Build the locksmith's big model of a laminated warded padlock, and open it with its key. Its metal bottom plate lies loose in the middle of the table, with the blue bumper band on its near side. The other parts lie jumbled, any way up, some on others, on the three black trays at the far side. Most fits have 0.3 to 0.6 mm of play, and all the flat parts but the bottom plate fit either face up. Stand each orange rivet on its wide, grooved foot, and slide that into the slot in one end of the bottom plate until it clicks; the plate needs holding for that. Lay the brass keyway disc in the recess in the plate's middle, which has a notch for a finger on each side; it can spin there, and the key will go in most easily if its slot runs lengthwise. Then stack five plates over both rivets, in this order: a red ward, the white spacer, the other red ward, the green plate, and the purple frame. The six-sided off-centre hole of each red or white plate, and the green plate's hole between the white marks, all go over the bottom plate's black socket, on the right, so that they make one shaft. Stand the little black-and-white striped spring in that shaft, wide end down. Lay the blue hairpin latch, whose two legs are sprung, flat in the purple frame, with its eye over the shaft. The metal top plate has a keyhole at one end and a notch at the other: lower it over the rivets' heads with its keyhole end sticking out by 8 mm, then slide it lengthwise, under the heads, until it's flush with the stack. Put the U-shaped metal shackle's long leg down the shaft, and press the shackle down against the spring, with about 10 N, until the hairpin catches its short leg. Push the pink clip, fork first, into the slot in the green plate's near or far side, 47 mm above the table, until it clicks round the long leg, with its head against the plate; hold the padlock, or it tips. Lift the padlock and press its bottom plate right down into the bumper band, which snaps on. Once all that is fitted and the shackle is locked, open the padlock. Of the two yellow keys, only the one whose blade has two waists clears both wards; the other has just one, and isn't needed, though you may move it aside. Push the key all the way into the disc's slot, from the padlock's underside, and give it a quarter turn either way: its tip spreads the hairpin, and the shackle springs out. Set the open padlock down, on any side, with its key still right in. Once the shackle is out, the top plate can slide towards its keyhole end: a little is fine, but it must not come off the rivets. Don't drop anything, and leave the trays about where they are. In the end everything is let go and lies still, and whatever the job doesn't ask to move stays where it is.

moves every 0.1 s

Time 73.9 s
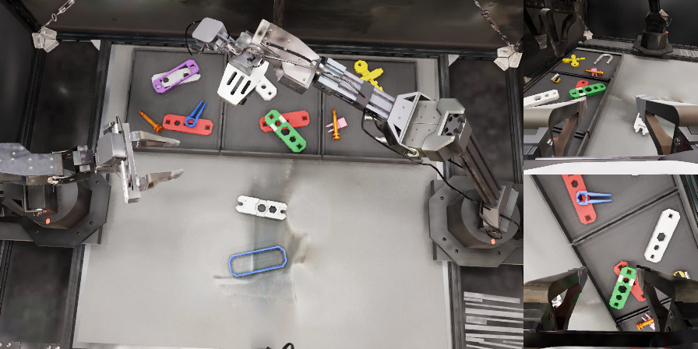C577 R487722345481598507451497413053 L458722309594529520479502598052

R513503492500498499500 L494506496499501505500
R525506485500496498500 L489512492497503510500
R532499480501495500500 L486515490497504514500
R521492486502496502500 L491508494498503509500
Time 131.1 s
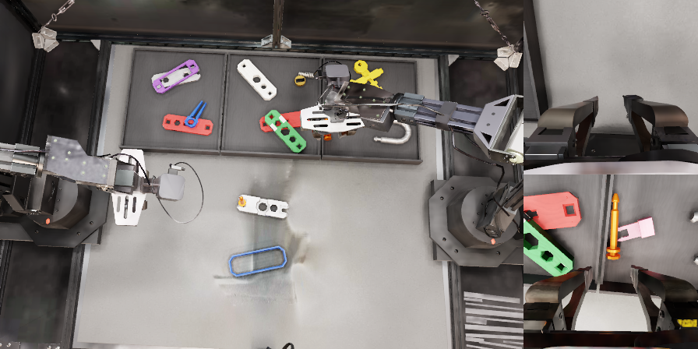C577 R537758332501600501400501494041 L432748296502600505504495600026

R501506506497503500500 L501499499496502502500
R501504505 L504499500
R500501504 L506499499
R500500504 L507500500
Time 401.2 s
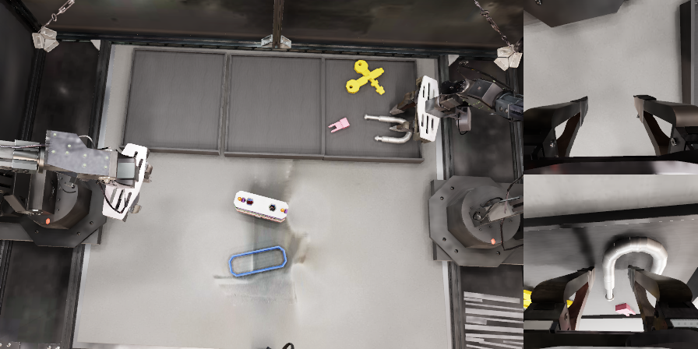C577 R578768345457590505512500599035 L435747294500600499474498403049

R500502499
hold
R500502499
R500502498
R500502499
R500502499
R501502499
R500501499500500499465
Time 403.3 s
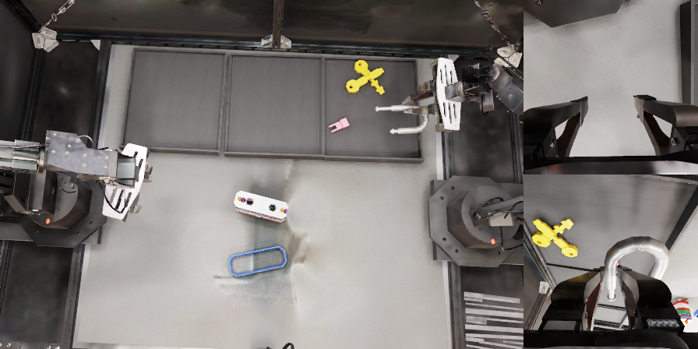C577 R578741344454588509492486599012 L435747294500600499474498403049

R498469505516484505490
R498469504516484504490
R498468505517484503490
R497469503517484503490
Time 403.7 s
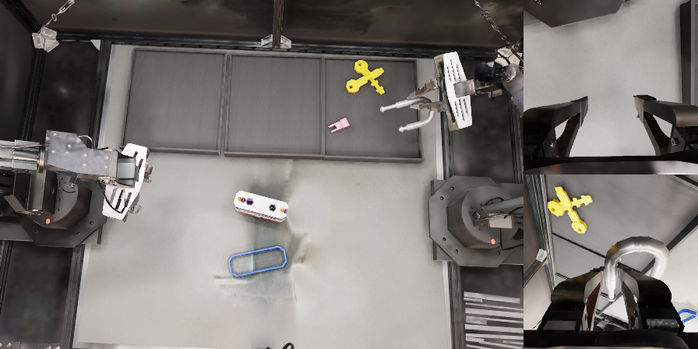C577 R578733343449585515473467590012 L435747294500600499474498403049

R493472501516483503490
R489476498514482503490
R485482494511480502490
R482486491510478501490
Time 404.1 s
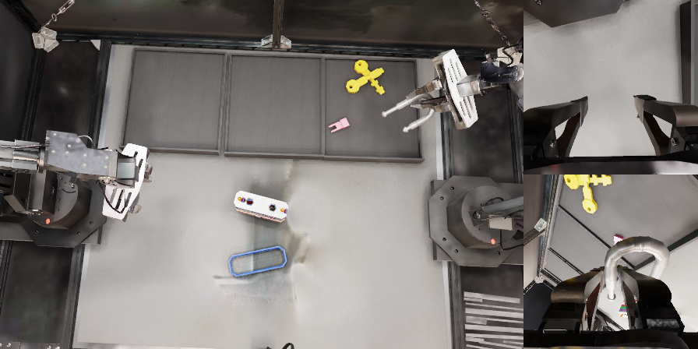C577 R575728341445582515454455576012 L435747294500600499474498403049

R481490489509477502490
R480492489508477502490
R480493490507478502490
R480493489507478502490
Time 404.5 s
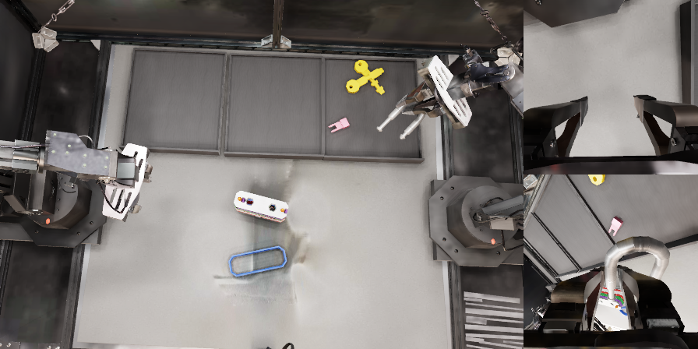C577 R569727337441581506435449556012 L435747294500600499474498403049

R480493490507478503490
R480493489507477503490
R480493489507477503490
R480493489507477504490
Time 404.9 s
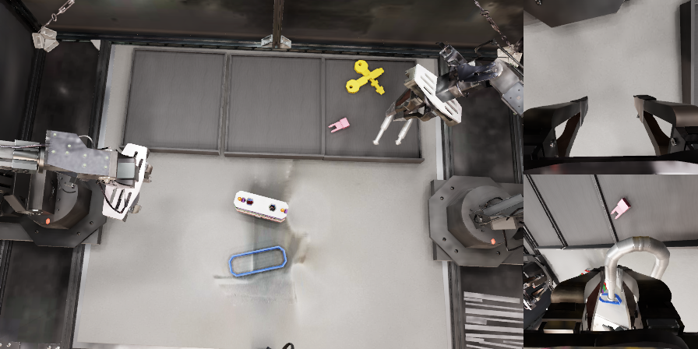C577 R564727332440580496424444532012 L435747294500600499474498403049

R480492489507477505490
R480493488506478505490
R480492488506478505490
R480493488507478506490
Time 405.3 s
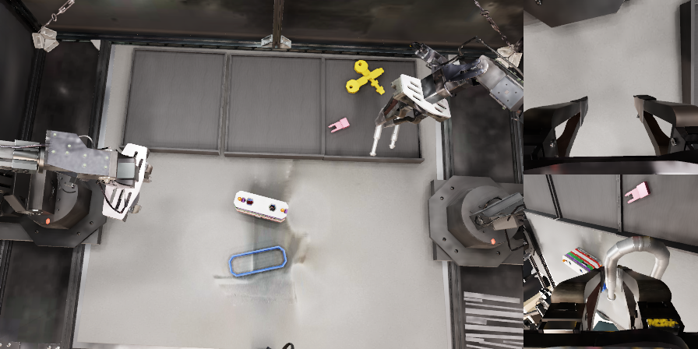C577 R558727328439578485421439506012 L435747294500600499474498403049

R480493489506479506490
R482492491505482506490
R485492492504485505490
R489492496503491504490
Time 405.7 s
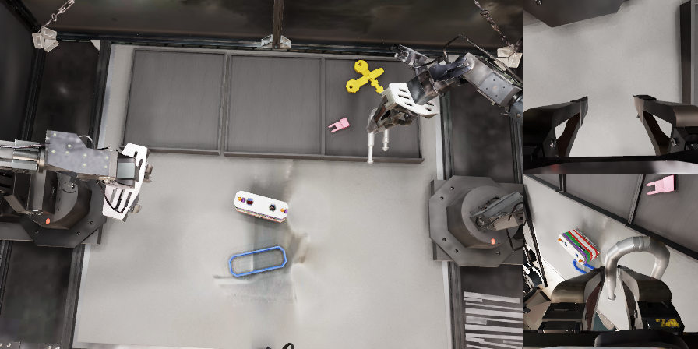C577 R554727325440577477424436487012 L435747294500600499474498403049

R490493497503492504490
R490493497503492504490
R489493496503491504490
R489492495504490505490
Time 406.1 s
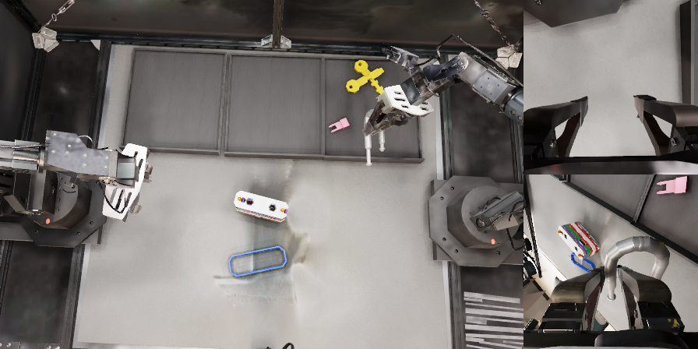C577 R552727323441576473427435478012 L435747294500600499474498403049

R489492495503490505490
R492493497502494504490
R494493499501497502490
R495492500
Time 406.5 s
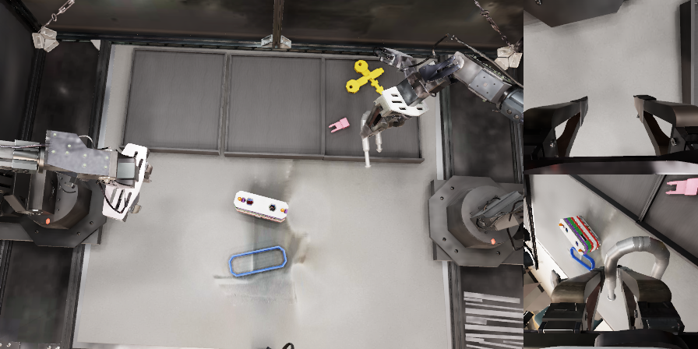C577 R550727322441575471430434473012 L435747294500600499474498403049

R495493501
R495493501
R495493501
R496494500
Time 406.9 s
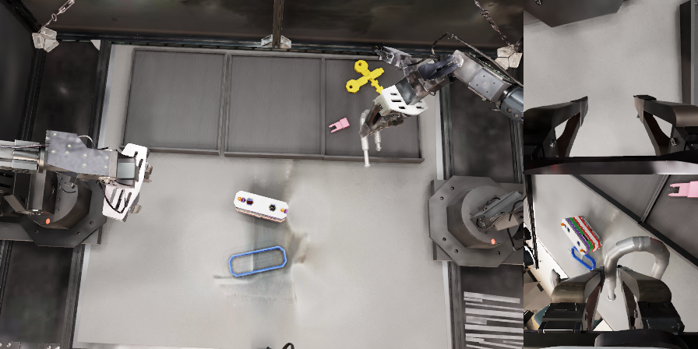C577 R550726322441575471431434472012 L435747294500600499474498403049

R497496500
R499498500
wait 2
R494499496503492503490
R489499491505485506490
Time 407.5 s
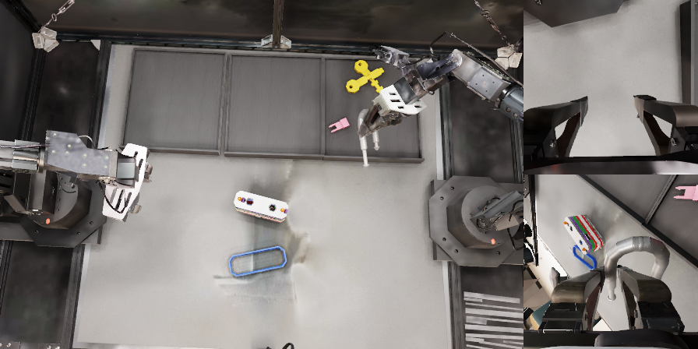C577 R548725322440574469434433467012 L435747294500600499474498403049

R485500487505480508490
R484500485505479508490
R484501486505479508490
R484501486505479508490
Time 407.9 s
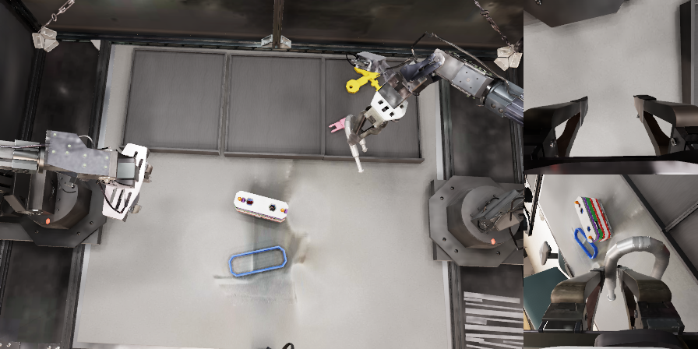C577 R542725317442571460452431446012 L435747294500600499474498403049

R485501485504479509490
R485501485504479509490
R485500486504480510490
R484499486504480510490
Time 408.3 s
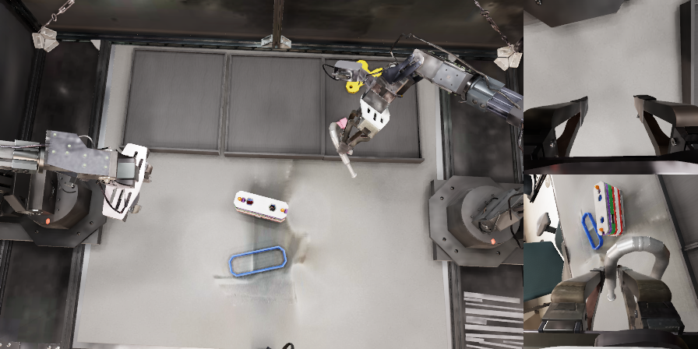C577 R537725313446568450476431432012 L435747294500600499474498403049

R484500486504480511490
R484500485504480511490
R485500485504480512490
R485499484504481512490
